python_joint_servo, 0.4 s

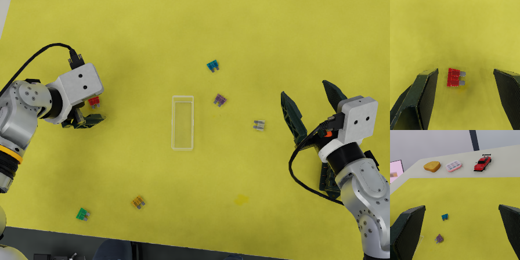R joints -18 -57 -9 -17 81 38 -1, 356 -174 160, 86 47 -21, 40 -86 -31, 72. L joints -63 60 -55 25 -35 28 -54, 348 166 25, 25 -50 -83, -88 -47 2, 52. Camera 106 -26 992, 21 2 -98, 8 -100 0
right.servo_j([-0.322, -0.994, -0.152, -0.290, 1.408, 0.660, -0.015])
right.gripper.move(0.072)
left.servo_j([-1.105, 1.046, -0.962, 0.428, -0.613, 0.496, -0.948])
left.gripper.move(0.052)

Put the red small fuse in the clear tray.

left.servo_j([-1.144, 1.006, -0.992, 0.643, -0.537, 0.310, -1.099])
